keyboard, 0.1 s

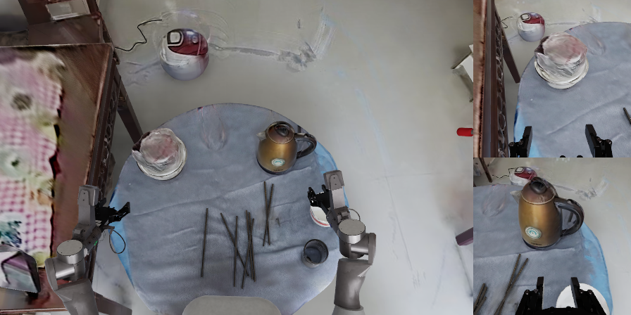R 263 1107 461, -17 60 78, 98 0 21, 36. L -374 1093 408, 17 59 79, 98 -3 -19, 70. Camera 1358, 0 89 46, 100 0 0

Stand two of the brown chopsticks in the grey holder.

R> a8 f10 w3 k1 e3 x2
